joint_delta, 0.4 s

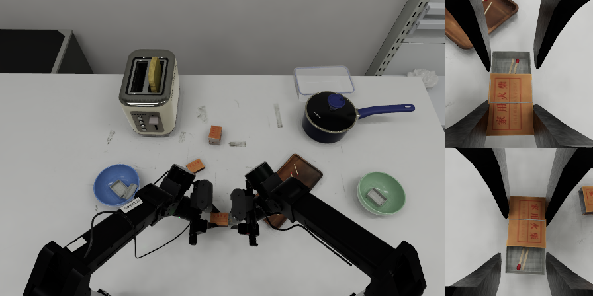R joints 40 99 72 -44 -27 -46, 243 -14 64, -1 55 -84, 100 1 -1, 40. L joints -32 89 57 -30 36 52, 245 40 61, -3 -70 -72, -100 2 2, 37. Camera -14 23 902, 50 0 -87, 0 -100 1

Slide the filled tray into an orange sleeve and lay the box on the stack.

R473471448547468493501 L500500500500500500497
